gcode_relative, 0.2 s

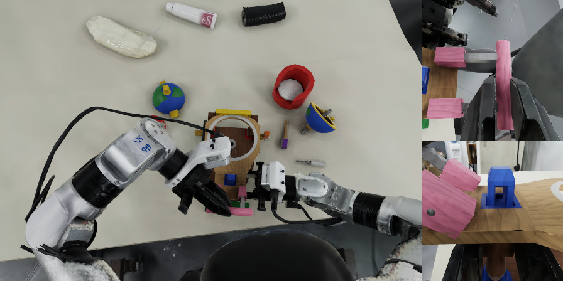R 235 5 101, 20 98 0, 98 -20 0, 22. L 177 12 174, -58 -67 -47, -75 19 64, 12. Camera 94 49 686, 37 -5 -93, -13 -99 0

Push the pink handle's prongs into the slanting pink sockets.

T1 G91 G1 X0.1 Y-0.3 Z-0.2 A0.0 B0.0 C0.0 S0.0
T2 G91 G1 X-0.7 Y0.8 Z1.0 A0.7 B-0.9 C-0.7 S0.0
